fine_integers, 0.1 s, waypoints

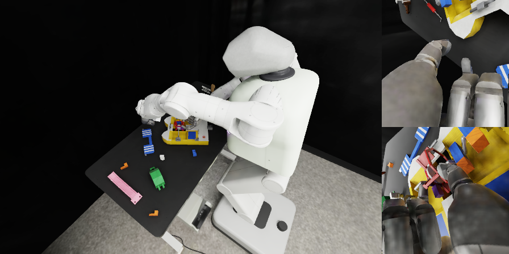R 461 0 83, 83 50 -25, 51 -86 -3, 30, tips -46 -77 197, -45 -117 199, -24 -79 96, -4 -83 91, 16 -88 80. L 589 92 152, -23 -66 -71, 65 44 -62, 30, tips -45 75 197, -44 114 197, -25 76 100, -5 79 94, 14 83 85. Camera -22 656 935, 36 -57 -74, -84 -54 0
46065,-45,8293,-21650,-5675,-16612,2980,-4621,-7680,19725,-4501,-11717,19855,-2391,-7858,9609,-433,-8264,9056,1641,-8810,7970,58871,9183,15227,11403,26206,-11638,3005,-4466,7509,19703,-4422,11399,19712,-2494,7648,9951,-475,7871,9414,1407,8250,8461

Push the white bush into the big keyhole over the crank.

46094,-81,8292,-21663,-5674,-16654,1483,-4641,-7643,19737,-4499,-11715,19854,-2391,-7859,9609,-426,-8254,9067,1633,-8821,7960,59562,11373,15194,12661,26276,-10163,3144,-4466,7510,19703,-4422,11399,19712,-2494,7648,9950,-477,7875,9410,1407,8250,8461
